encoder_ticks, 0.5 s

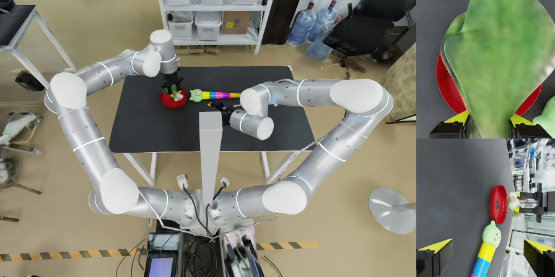R joints 25 -31 -19 119 151 80 74, 502 -59 121, 64 59 -49, 36 34 87, 84. L joints -5 -49 -1 76 43 17 -59, 654 167 87, -8 -6 -99, 52 -85 1, 36. Camera -182 -13 1023, 49 -2 -87, -1 -100 1
2330,1699,1834,3403,3764,2959,2894,84,1989,1494,2038,2915,2540,2236,1382,36

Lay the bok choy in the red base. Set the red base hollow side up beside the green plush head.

2352,1766,1799,3460,3740,2967,2907,85,2013,1462,2052,2919,2553,2280,1379,0
